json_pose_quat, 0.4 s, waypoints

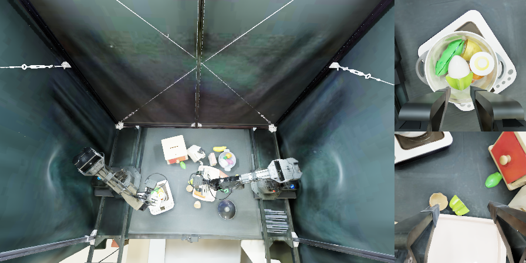R -6 4 143, 20 68 -71, 98 -9 18, 62. L -113 257 127, 22 -7 -97, -25 -97 1, 25. Camera -206 11 1261, 43 -1 -90, 1 -100 2
{"right": {"position": [-0.006, 0.004, 0.143], "rotation": [0.189, -0.660, -0.646, -0.334], "gripper": 0.062}, "left": {"position": [-0.113, 0.257, 0.127], "rotation": [0.019, 0.986, -0.125, 0.112], "gripper": 0.025}}

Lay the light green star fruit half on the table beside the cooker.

{"right": {"rotation": [0.190, -0.660, -0.646, -0.334]}, "left": {"position": [-0.111, 0.258, 0.076], "rotation": [0.018, 0.985, -0.125, 0.115]}}
